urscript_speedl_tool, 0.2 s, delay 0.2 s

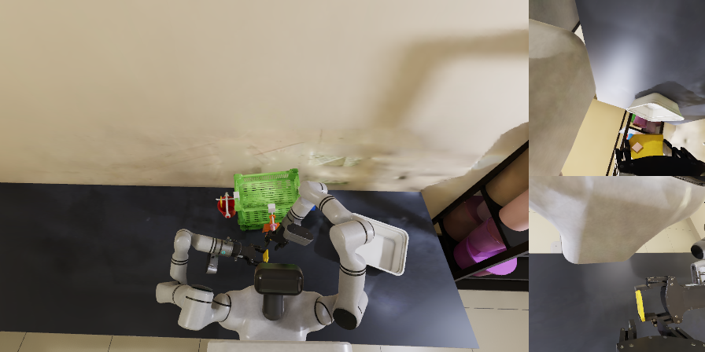R 22 1066 366, -43 86 -28, -90 -38 21, 39. L -15 1106 331, 91 39 -9, -4 32 95, 52. Camera 1422, -1 84 54, 100 1 0

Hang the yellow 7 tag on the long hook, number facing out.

speedl(in_tool([0.006, 0.001, -0.001, -0.02, 0.04, -0.05]), a=5) # right
rq_move(97) # right
speedl(in_tool([0.000, 0.000, 0.000, 0.00, 0.00, 0.00]), a=5) # left
rq_move(211) # left
